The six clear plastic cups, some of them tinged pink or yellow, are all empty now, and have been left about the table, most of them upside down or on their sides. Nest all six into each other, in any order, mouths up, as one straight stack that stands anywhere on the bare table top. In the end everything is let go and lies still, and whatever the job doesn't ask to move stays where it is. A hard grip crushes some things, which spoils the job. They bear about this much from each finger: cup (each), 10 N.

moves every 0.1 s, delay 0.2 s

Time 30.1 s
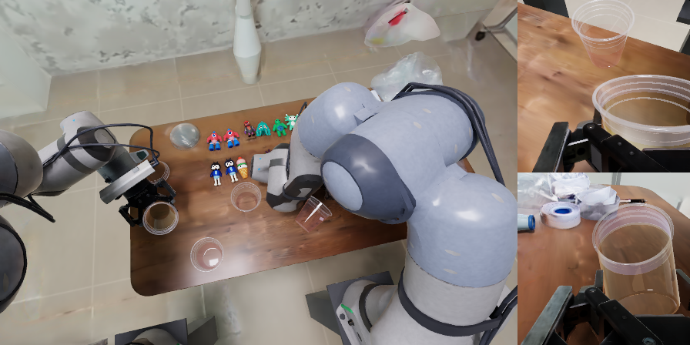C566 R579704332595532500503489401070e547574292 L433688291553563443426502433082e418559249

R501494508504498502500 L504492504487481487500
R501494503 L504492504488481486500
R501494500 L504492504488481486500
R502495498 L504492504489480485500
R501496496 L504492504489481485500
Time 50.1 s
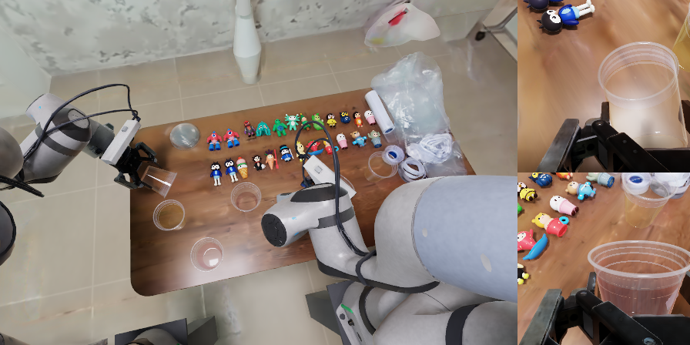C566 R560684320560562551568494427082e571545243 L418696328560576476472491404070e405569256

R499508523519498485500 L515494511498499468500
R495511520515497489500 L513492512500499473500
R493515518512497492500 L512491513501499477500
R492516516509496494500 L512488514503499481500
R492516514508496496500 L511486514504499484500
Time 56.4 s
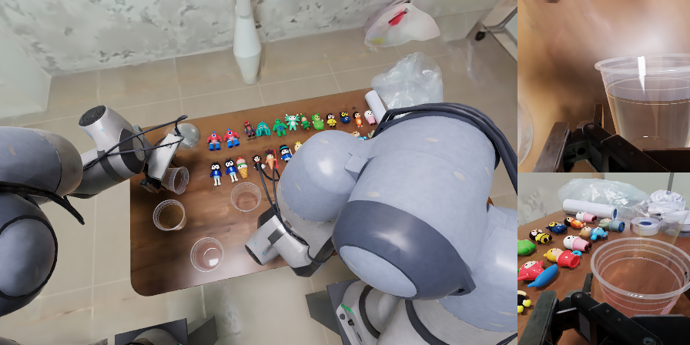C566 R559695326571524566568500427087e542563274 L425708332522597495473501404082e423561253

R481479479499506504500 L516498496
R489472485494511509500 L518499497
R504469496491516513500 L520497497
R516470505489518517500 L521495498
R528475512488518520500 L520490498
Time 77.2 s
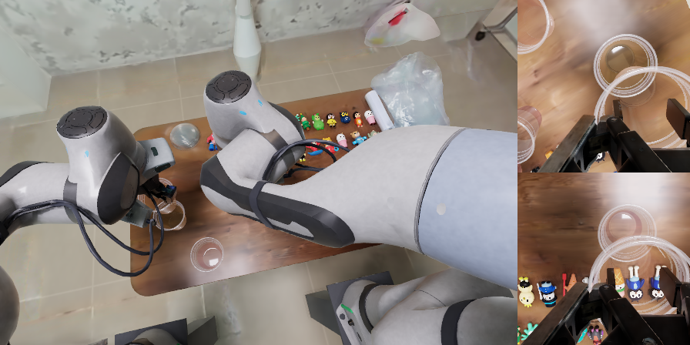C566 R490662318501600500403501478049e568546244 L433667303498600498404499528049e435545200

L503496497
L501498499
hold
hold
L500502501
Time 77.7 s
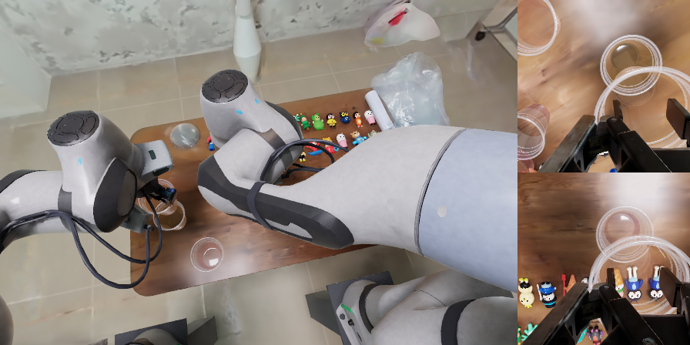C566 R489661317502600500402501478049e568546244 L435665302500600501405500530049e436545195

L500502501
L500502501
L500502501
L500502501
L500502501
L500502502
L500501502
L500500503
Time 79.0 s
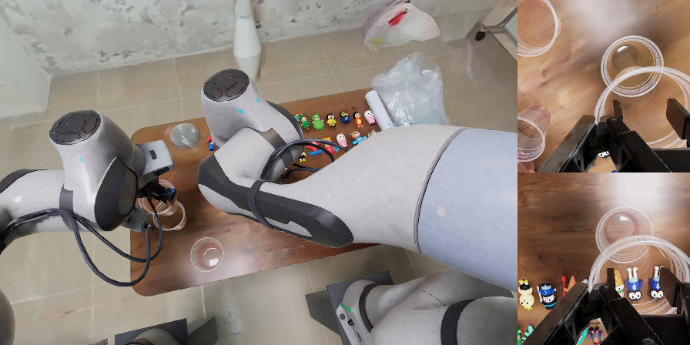C566 R489662317501600499402501479049e568546244 L435666302500600500405500530049e436545196

hold
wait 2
L495509490
L492518481
L492525482
L492529486
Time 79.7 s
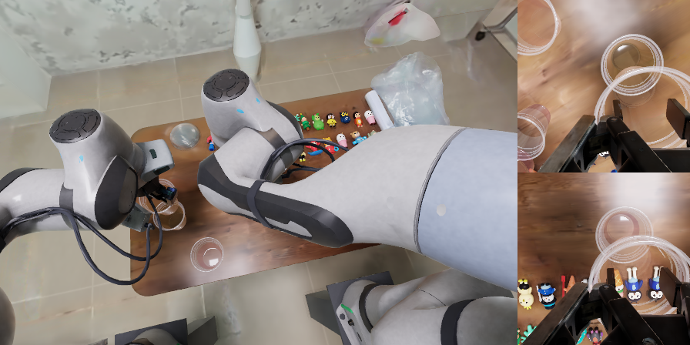C566 R489662317501600499402501478049e568546244 L435666302500600499405501530049e436545197

R503508491 L494533492
R505517481499500499500 L496536496
R505524482 L497540498
R502527487 L497542498
R500531493 L497539498
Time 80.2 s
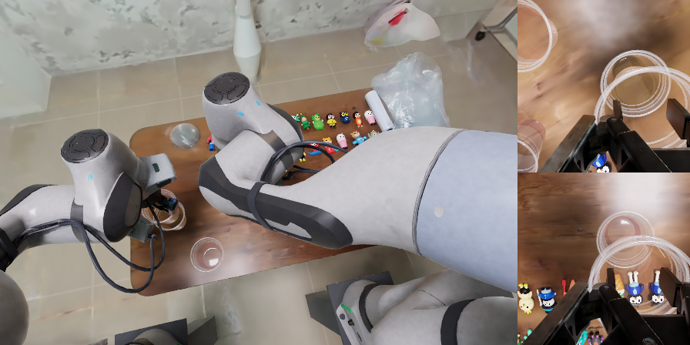C566 R490664315502600498402501478049e568546244 L434676298500600499404501529049e435545200

R498535497 L497535498
R497539499 L497528498
R497542499 L497523498
R497539500 L497518498502501501500
R498535501 L496515497503501502500
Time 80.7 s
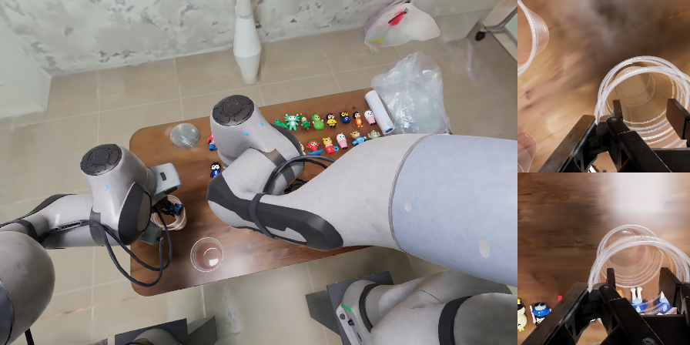C566 R491674312501600496403500478049e566546247 L434689298502600498404502528049e433545212

R499528502503500499500 L496512497503502502500
R499523502504501499500 L496510496502502502500
R500518503504501499500 L496507496502502502500
R501515502504501498500 L496505496502502502500
R501510502503501498500 L496505496502502502500
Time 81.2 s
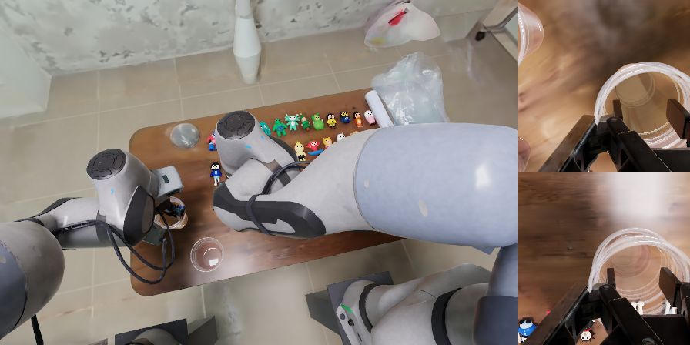C566 R490685312500600495403499477049e562548254 L434693299502600499404503528049e432546217

R501507502503501498500 L496505495502502502500
R501507502503501498500 L496498495502502502500
R501507502503501498500 L496491495502502502500
R501504502503501498492 L496478495501502502500
R501501502503501498492 L496465495501502502500
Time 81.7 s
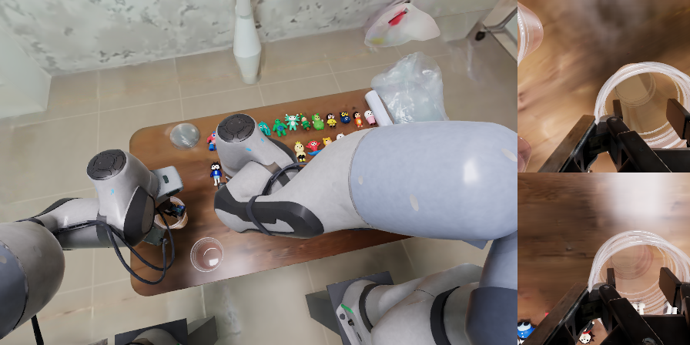C566 R490686312500600496403499477049e561548255 L434693299502600499404502528049e433546216

R501496501503501499492 L496454495501494502500
R500491501 L496446496502485502500
R500480501 L497446496502477502500
R500468501 L499450495502473501500
R500500500500500500500 L500500500500500500500
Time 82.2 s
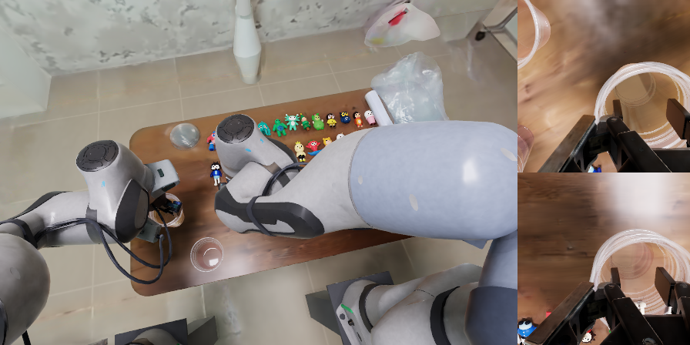C566 R490686313501600496403500477041e561548255 L433684299501600498402502522049e434545209

R500500500 L500500500500500500500
R501506498 L500508499
R500505499 L500505500
R499502499
R498501499 L500498503
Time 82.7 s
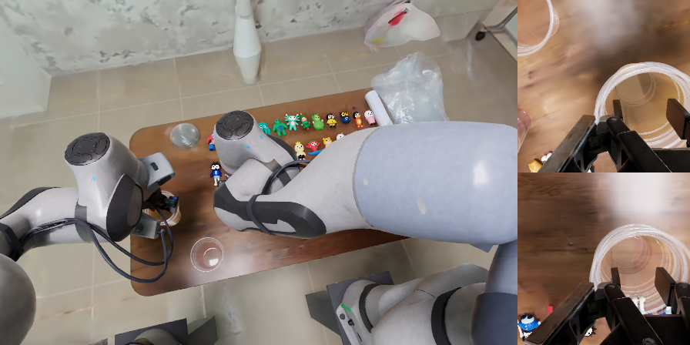C566 R490685313501600497403500477041e562548254 L433679298501600498401501514049e435545203

R498485498501500500500 L500486502502491500500
R498470497 L501476501503484500500
R499455495 L502465499503477501500
R501443493502500499500 L503458496503474501500
R510439496502504500500 L504457492503474501500
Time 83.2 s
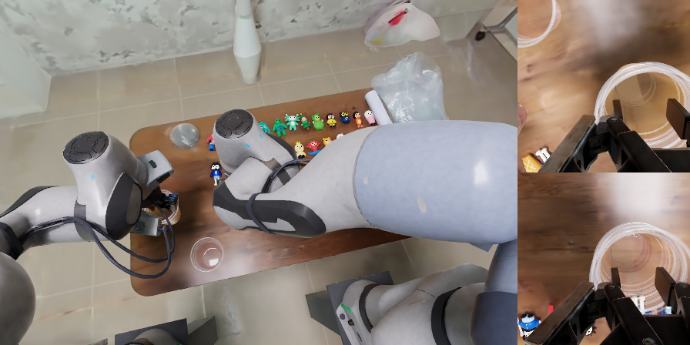C566 R490683314501600497403500478041e562548253 L432678299501600498400501506049e435545202

R518442499501508500500 L505460490502476501500
R523451501501510500500 L505466489502479500500
R531462507500512500500 L508473487501480500500
R537472511500513500500 L510477485501479500500
R542479514499515500500 L512480483501479500500
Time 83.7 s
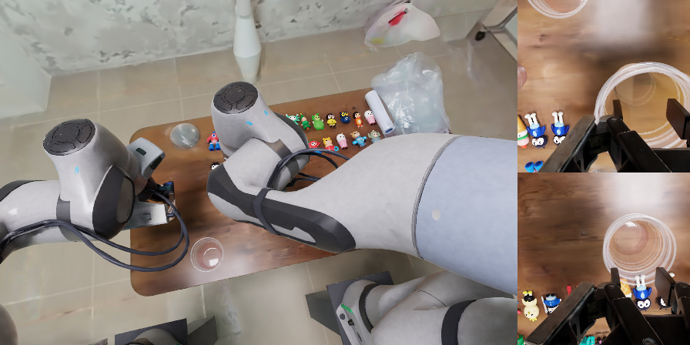C566 R493665316501600499401501483041e569545243 L433666298500600500403500477049e438546192

R546483515499516500500 L514483481501479500500
R547484515499517500500 L515485479501479500500
R546484513500517501500 L515488477501479500500
R545484513500517501540 L514491475501479501500
R545483512500517501540 L513493474501479501500
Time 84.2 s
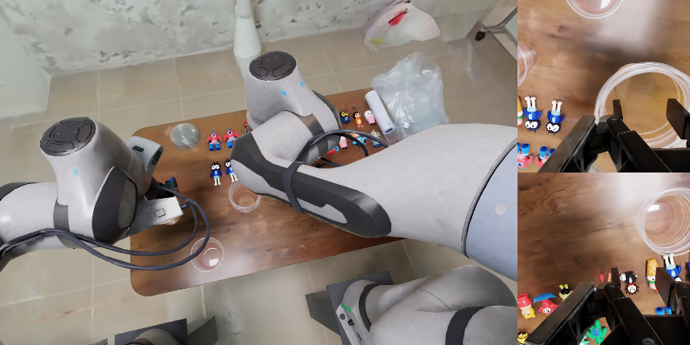C566 R508659324501600498400501499041e574545239 L439661295501600500411501455049e441548185

R545483511500516500540 L513495474502479501500
R545483512500516500532 L513495475502479501500
R545483512500516500520 L513496474502479501500
R545483513500517500508 L513496474502479501500
R545483514500517499500 L513496475502479501500
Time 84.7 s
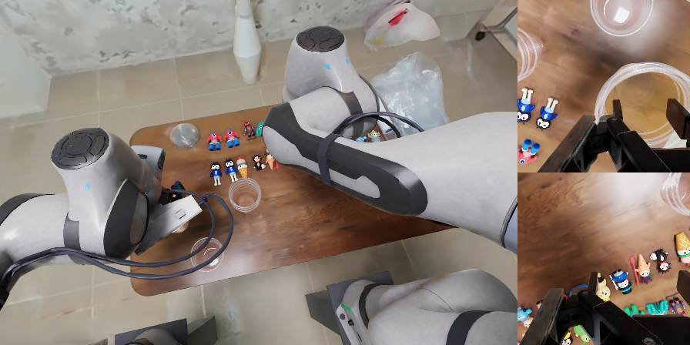C566 R523655333499600498401500516083e577545236 L445660289501600499424500435049e445551178

R545483515501517499500 L513497475502479501500
R544482516501516498500 L513497475502479501500
R545481517501516498500 L514497475502479500500
R546481518500515498500 L514497475503479500500
R545482517500515497500 L513498476503480500500
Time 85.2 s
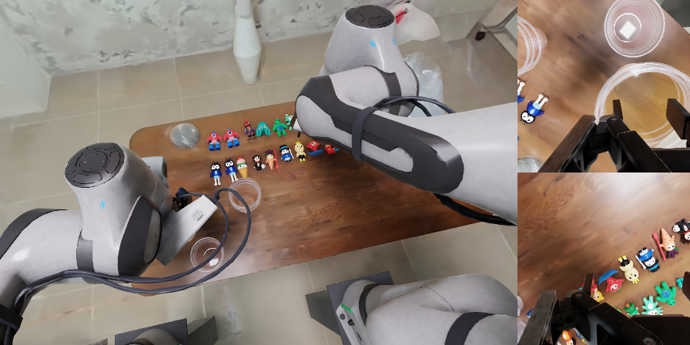C566 R539651340497600498406498534087e579545235 L451660283500600499442499419049e448554170

R535485512500512497500 L509498480503484501500
R530487510500510496500 L508500481503487501500e508522469
R525489509500508496500 L507501483502489501500e508521472
R523490508499507496500 L507502484502490500500
R522491508499506496500 L504501486502491501500
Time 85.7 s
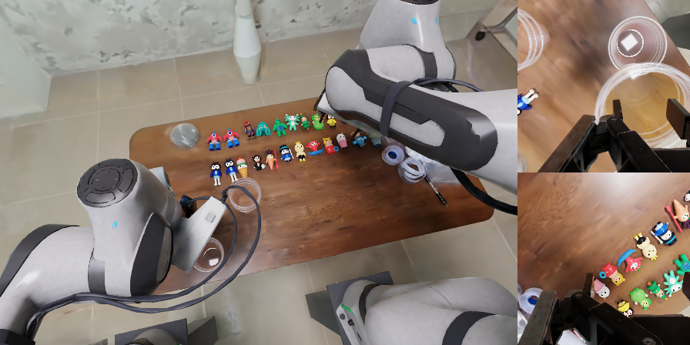C566 R551647346496600499412497547087e580545235 L456660278500600499458499409049e450558164

R520493508499505496500 L502501487502492500500
R518494507499505496500 L502500488502493500500
R516496507499504496500 L502500489502493500500
R515496506499504496500 L502500489502494500500
R515496506499504496500 L503500489503494500500
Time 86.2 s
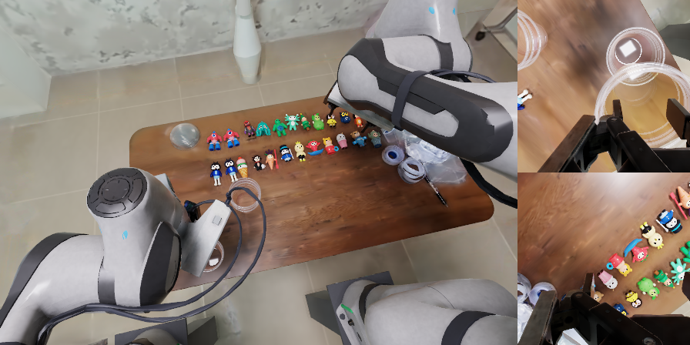C566 R557644349496600499414496551087e580545235 L458661275500600499465499406049e451561161

R515496506499504496500 L503500489503494500500e504518478
R512497505498504496500 L501499490503495501500e504517478
R510497504498503496500 L499498491502496501500
R508498503498503496500 L498497492502497501500
R507498502499502496500 L498497493502497500500
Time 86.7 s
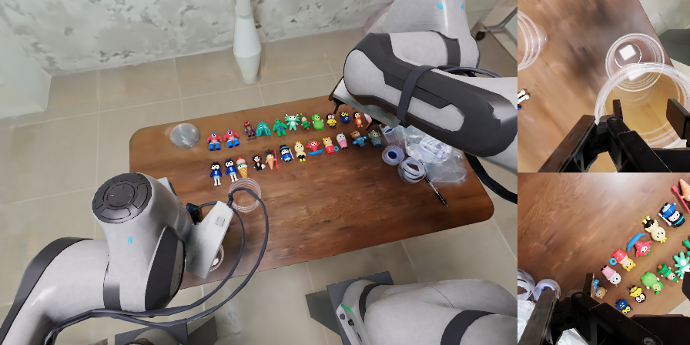C566 R559644350496600500415496553087e580545236 L460662274500600499469499405049e452562159

R507498502499502497500 L498498494502497500500
R507498501499502497500 L497498495502498500500
R506498501499502497500 L498498496
R504499501 L499498498
hold
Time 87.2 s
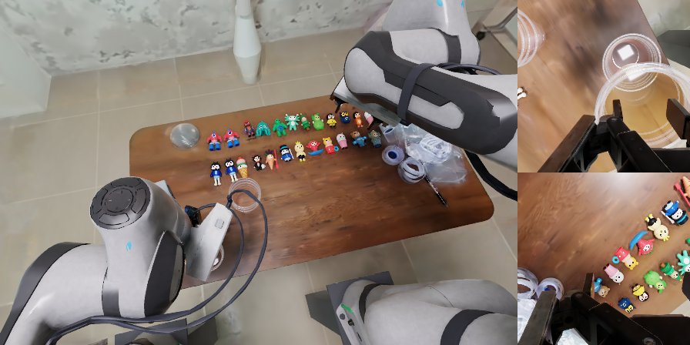C566 R561643350497600499416498554087e580545237 L459662272500600500471500404049e453564157

hold
hold
hold
hold
hold
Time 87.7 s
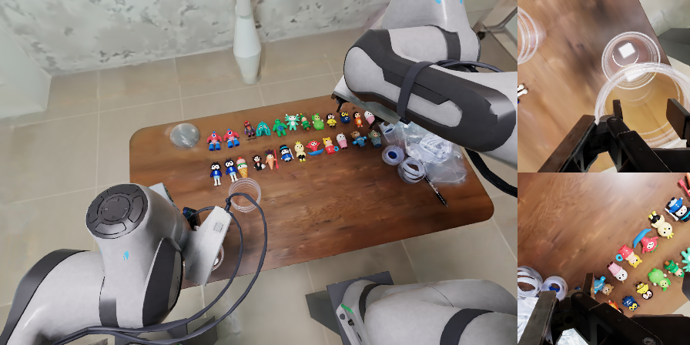C566 R562643351499600498416500555087e580545238 L459661272500600501471501404049e453566154

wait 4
L506506499
L511510497500500500500
L516514496
L518516496
L512520498
L506524500
L501530502e504492512
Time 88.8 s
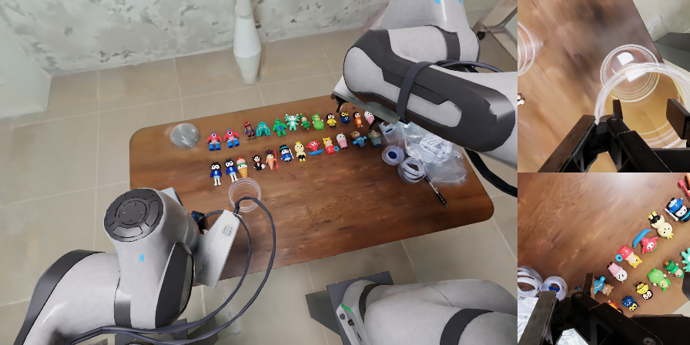C566 R561643351499600498416500554087e580545238 L463664270500600500471500404049e452565155

L499535502e506489518
L498538502
L496538503
L496535504
L497531504
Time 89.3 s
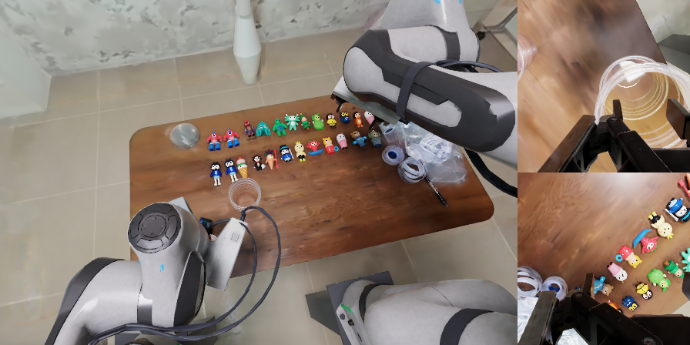C566 R561643351499600498416500554087e580545238 L465675269500600501472501404049e453562160

L497526504
L497522504
L497518504
L497515504e509495517
L497511504e509498512
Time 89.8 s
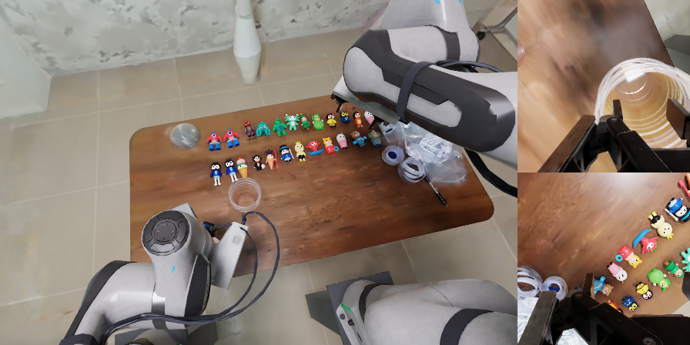C566 R561643351499600498416500554087e580545238 L465685269499600501473501404049e453557169

L496508505502503500500
L496505505502503500500
L496503504501503500500
L496503503
L495503503
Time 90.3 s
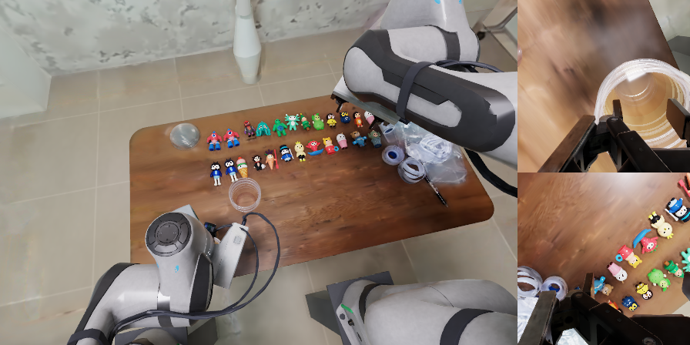C566 R561643351499600498416500554087e580545238 L465689270500600501473501404049e455555173

L495496503
L495490503
L496477502
L496465502
L496443504
L495426505503503502500e503545432
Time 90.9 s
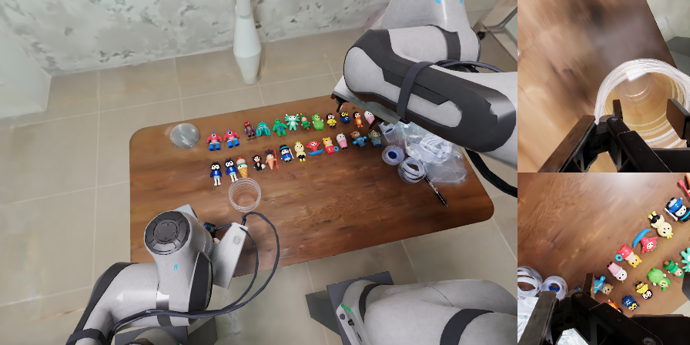C566 R561643351499600499416500554087e580545237 L465688269501600500473500404049e455556172

L494414504504503503500e504549431
L493410502505503504500
L495413509505502504500
L498417517505501504500
L503437528503500504500
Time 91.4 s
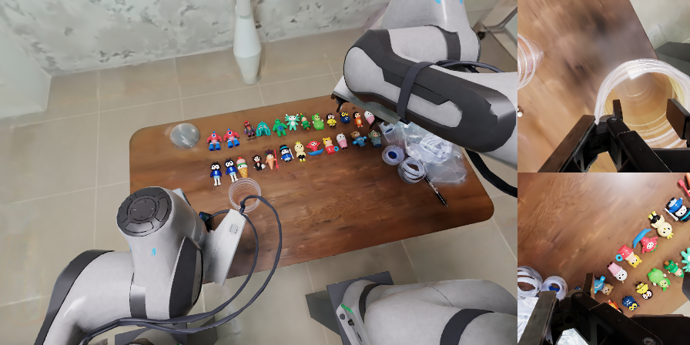C566 R561643351499600499416500554087e580545237 L467665271503600499472500404049e457565158

L506455537501499504500
L508470542499498504500
L512483546497498503500
L515490549497499503500
L517493552497499503500
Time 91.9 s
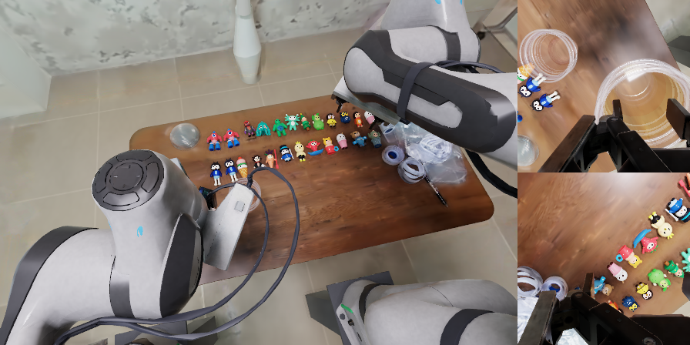C566 R561643351499600498416500554087e580545237 L471646280502600505470505405049e460566158

L512494539498499503500
L512494540
L512494541
L513493543500499503500
L511493537
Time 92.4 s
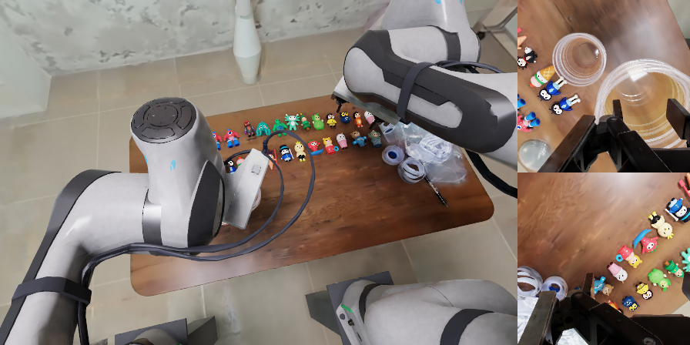C566 R561643351499600498416500554087e580545237 L477645295502600502471502404049e462557176

L509495534
L507497530
L505498527
L504498524501500503500
L503497521501500503500
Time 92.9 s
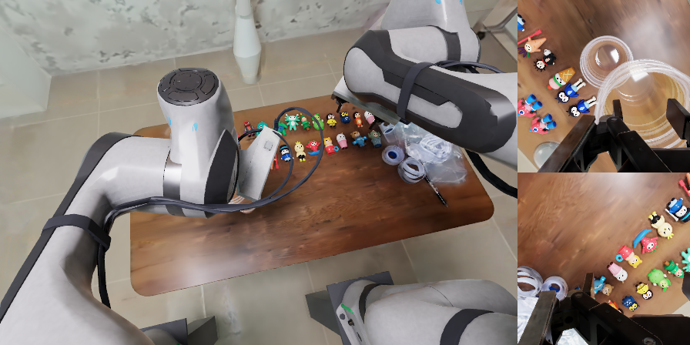C566 R561643351499600498416500554087e580545237 L482646305502600501471502404049e461552189

L501496519501499503500
L500496517501499503500
L500496517501499503500
L499496517501499504500
L499496515501499504500
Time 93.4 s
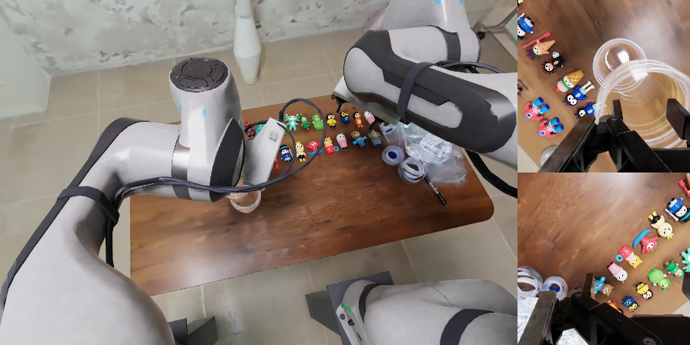C566 R561643351499600498416500554087e580545237 L484647310503600501471502404049e459550196

L498495513501500503500
L497494511502500503500
L496494509502500503500
L495494508502499504500
L495494507502499504500
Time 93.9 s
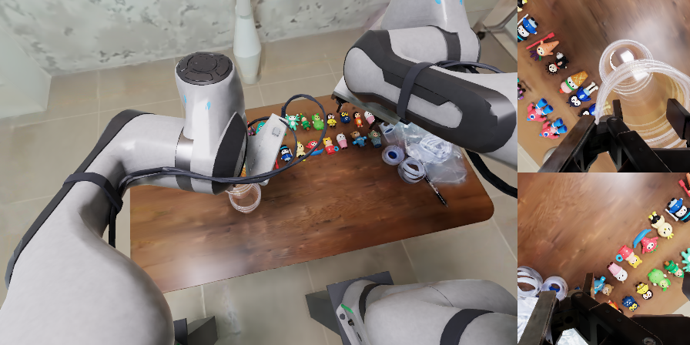C566 R561643351499600498416500554087e580545237 L485648312503600500471501404049e458550199

L495494507502499504500
L496494506501500503500
L498496504
L499498502
hold
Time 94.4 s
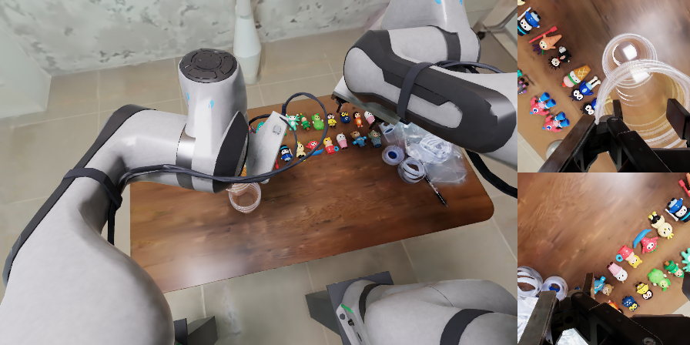C566 R561643351499600498416500554087e580545237 L484646314500600502471502404049e458550200

hold
L500501498
L500500498
hold
hold
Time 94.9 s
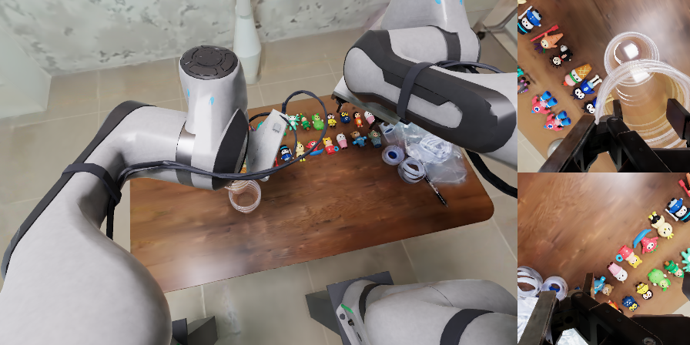C566 R561643351499600498416500554087e580545237 L484646315500600502471502404049e457549200

hold
hold
hold
L509509497
L518519493501500500500
L517526494
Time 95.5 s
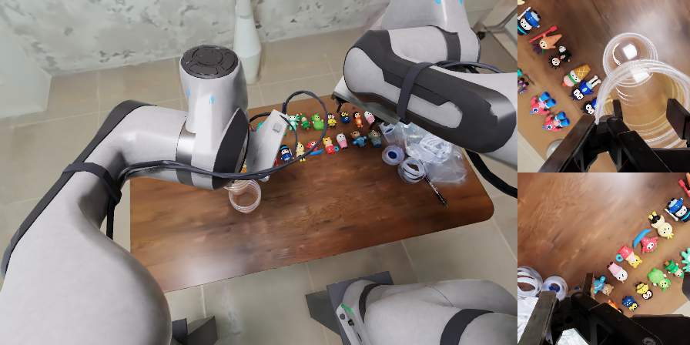C566 R561643351499600499416500554087e580545237 L485646314500600501471501404049e457549201

L512530497
L503535500
L497539502
L496542502
L498543501
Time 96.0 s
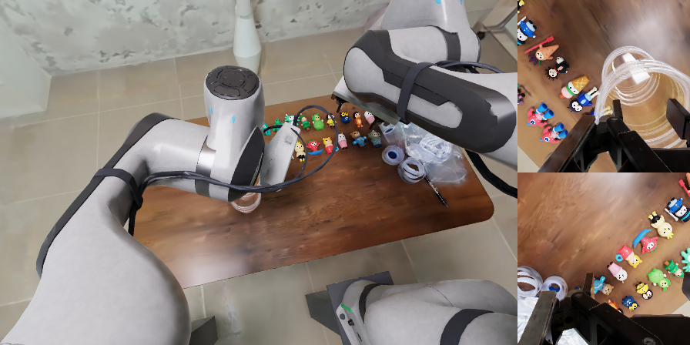C566 R561643351499600499416500554087e580545237 L490654312499600502471501404049e457549203

L499540501
L500536500
L500530500
L500526500
L500521500
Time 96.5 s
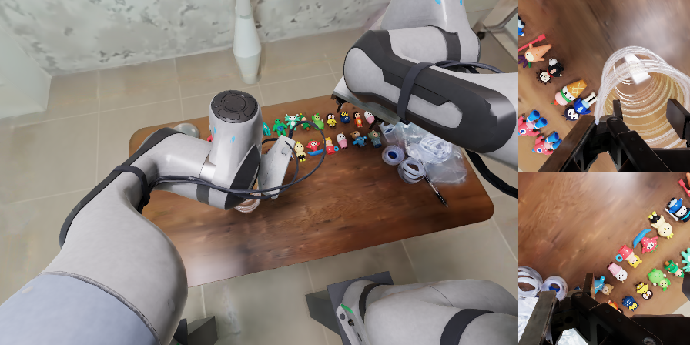C566 R561643351499600499416500554087e580545237 L489666313498600502471501404049e454548210

L501518499
L500514499
L500510498
L499508498
L499507498
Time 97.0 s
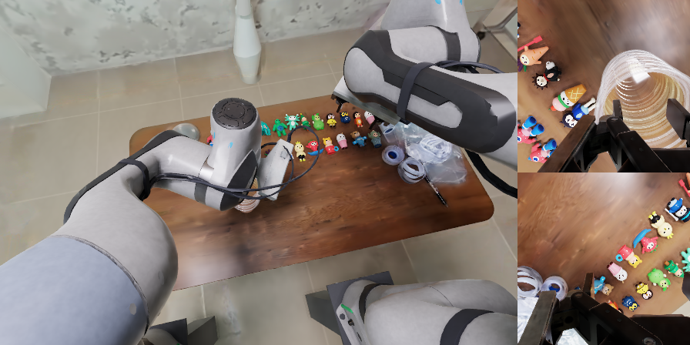C566 R561643351499600499416500554087e580545237 L489671313499600501471501404049e450548216

L499504498502500500492
L499501498502500500492
L499497498501500500493
L499492498
L498482498
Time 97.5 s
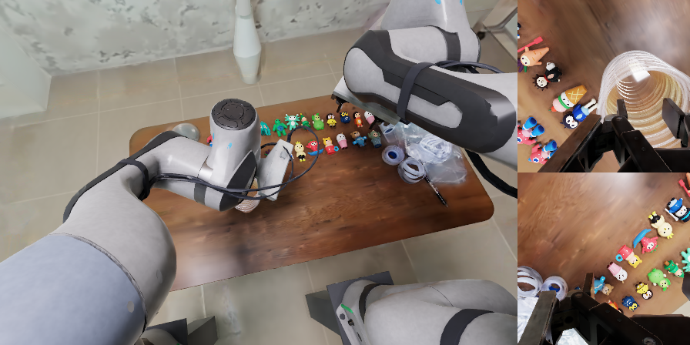C566 R561643351499600499416500554087e580545237 L489671313500600502471501404042e450548216

L498472497
L500500500
L500500500500500500500
L500505498
L498503499
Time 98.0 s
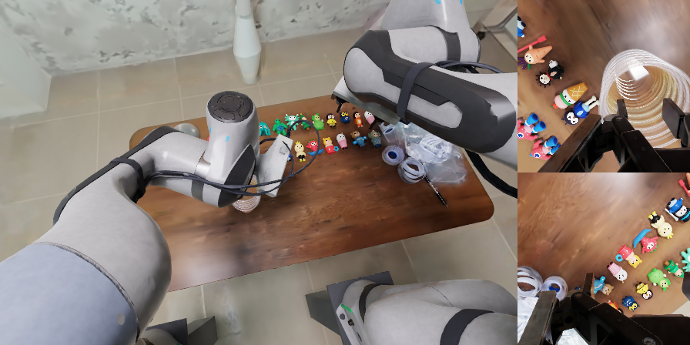C566 R561643351499600499416500554087e580545237 L489668314500600501472501404042e450548214

L498502499
L499488497
L499474495500501500500
L499460494
L499449495503502500500
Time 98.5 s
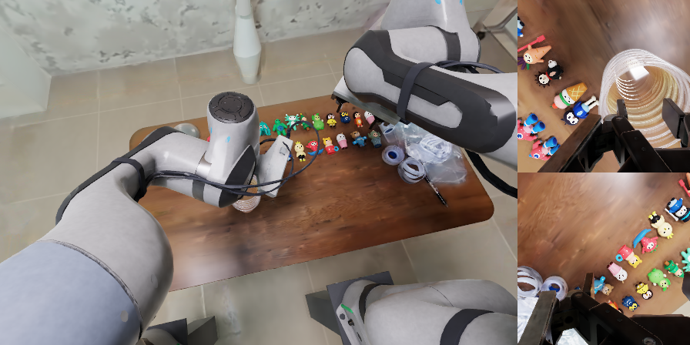C566 R561643351499600499416500554087e580545237 L489668314500600501472501404042e450548215

L485443495504502501500
L471440493504502501500
L459452491504502501500
L454465490504502500500
L454478489503502499500
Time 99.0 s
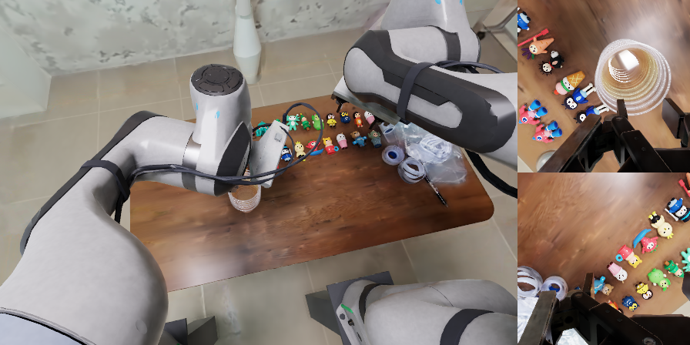C566 R561643351499600499416500554087e580545237 L484653313500600499472499404042e454548204

L465490488502502498500
L466494486501502497500
L464494486501502497500
L461493486501502497500
L468493487502502497500
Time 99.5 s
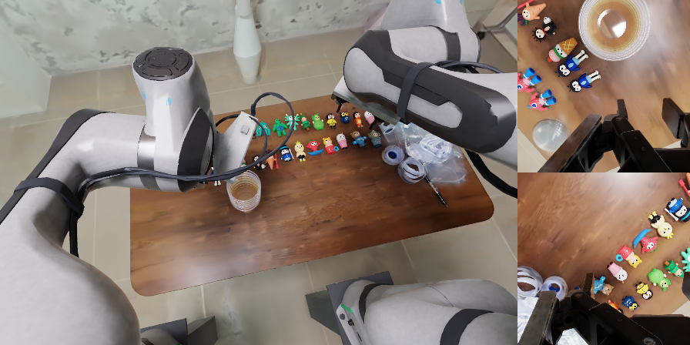C566 R561643351499600499416500554087e580545237 L467646312498600501472500404042e457550196

L471493487502502497540
L477493487502502498540
L479493487502502498540
L482494488502503498532
L484494489502503498519
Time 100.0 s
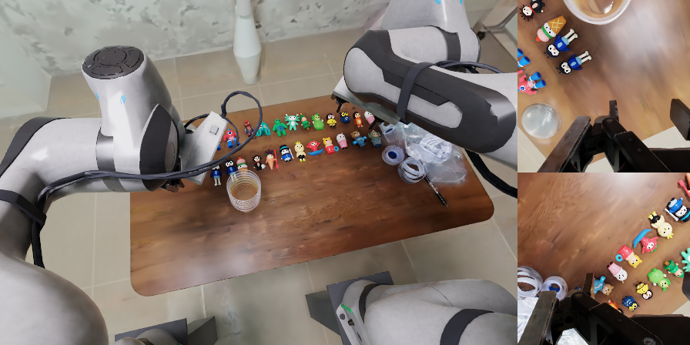C566 R561643351499600499416500554087e580545237 L455645311499600500473500404062e456550194

L487495489502503498507
L489495490502502498500
L489495490502502498500
L490495490502502499500
L489495490502503499500
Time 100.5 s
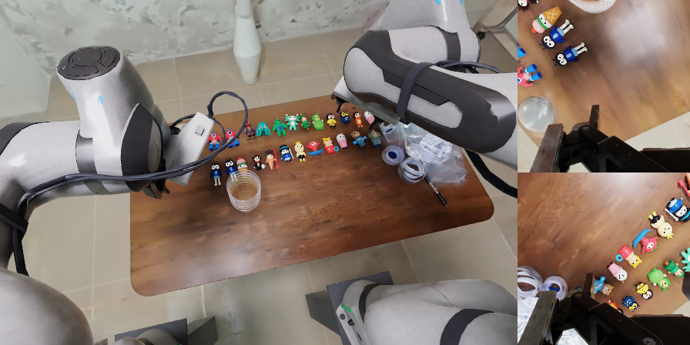C566 R561643351499600499416500554087e580545237 L449644310499600500473500404088e456550193

L491496490502503499500
L493496491502503499500
L495496491502502499500
L497496492502502499500
L497496492502502499500
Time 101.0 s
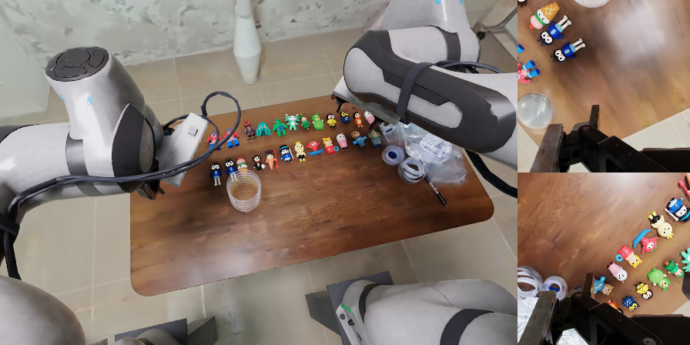C566 R561643351499600499416500554087e580545237 L447643309499600500473500404088e457550192

L497496492502502499500
L498497492
L501497494
L503499496
L504500498
